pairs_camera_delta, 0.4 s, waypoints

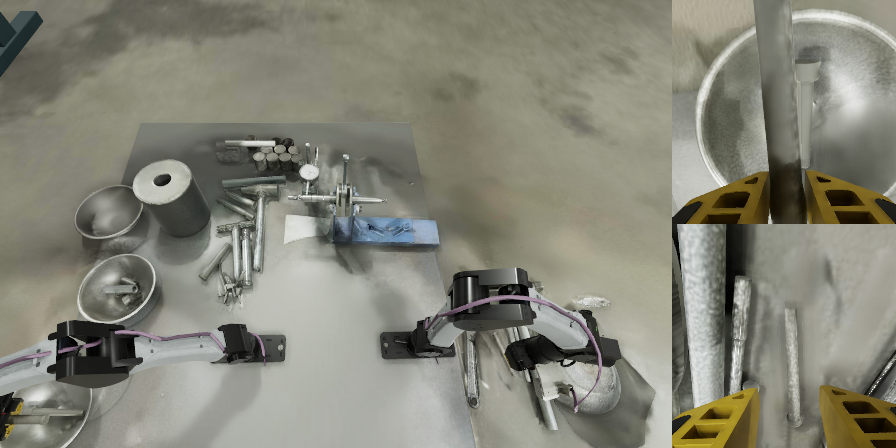R 470 342 865, -4 52 86, -97 18 -15, 34. L -675 405 702, -16 53 83, 2 -84 54, 18. Camera 969, 2 -52 -85

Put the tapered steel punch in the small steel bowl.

R: position x=+1 y=-1 z=+0 rotation rx=+0.1 ry=-0.2 rz=+0.0 | L: position x=+8 y=+2 z=+1 rotation rx=-1.0 ry=+2.2 rz=-1.9 grip=-18
